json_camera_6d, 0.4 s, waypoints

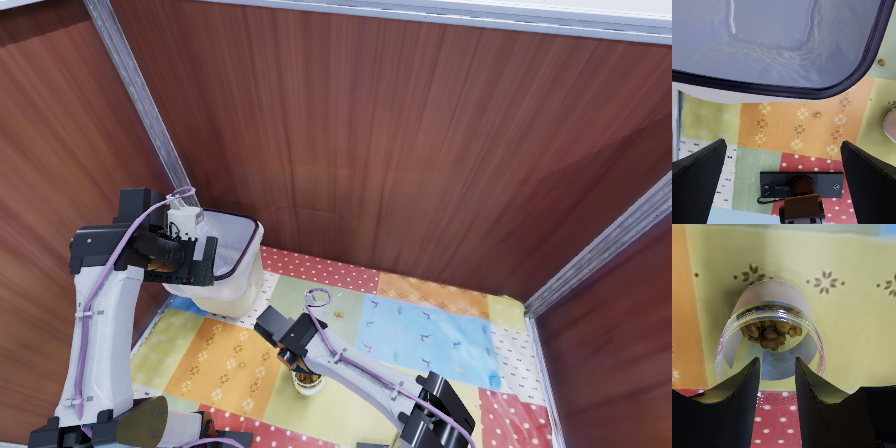R -63 342 707, 7 38 92, 99 12 -12, 26. L -319 119 635, 2 23 97, 100 8 -4, 87. Camera 871, 3 -67 -74
{"right": {"position": [-0.063, 0.342, 0.707], "rotation": [0.156, -0.919, 0.363, 0.985, 0.118, -0.124], "gripper": 0.026}, "left": {"position": [-0.319, 0.119, 0.635], "rotation": [0.087, -0.970, 0.225, 0.996, 0.080, -0.039], "gripper": 0.087}}

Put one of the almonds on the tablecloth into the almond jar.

{"right": {"position": [-0.084, 0.289, 0.711], "rotation": [0.040, -0.962, 0.271, 0.999, 0.037, -0.013], "gripper": 0.026}, "left": {"position": [-0.319, 0.119, 0.635], "rotation": [0.087, -0.971, 0.224, 0.996, 0.080, -0.039], "gripper": 0.087}}
